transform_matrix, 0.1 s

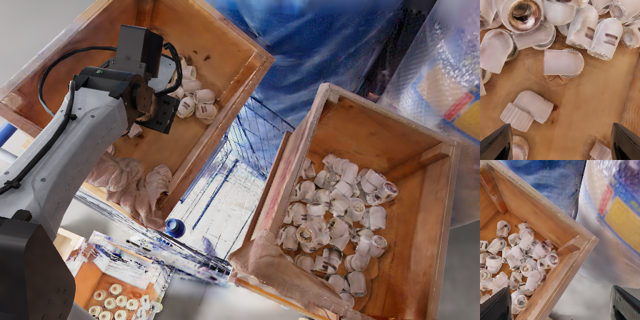R 255 -215 290, 64 15 -75, 25 -97 2, 69. L 437 352 133, 48 13 -87, -26 -92 -29, 69. Camera 62 178 704, 42 -1 -91, -1 -100 1
right matrix: 0.728 0.246 0.640 0.255 0.196 -0.969 0.149 -0.215 0.657 0.017 -0.754 0.290; gripper: 0.069
left matrix: 0.838 -0.256 0.481 0.437 -0.360 -0.923 0.134 0.352 0.410 -0.286 -0.866 0.133; gripper: 0.069

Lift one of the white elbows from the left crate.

right matrix: 0.734 0.236 0.636 0.254 0.189 -0.972 0.143 -0.209 0.652 0.015 -0.758 0.294; gripper: 0.068
left matrix: 0.819 -0.271 0.506 0.455 -0.397 -0.904 0.157 0.350 0.415 -0.330 -0.848 0.113; gripper: 0.068
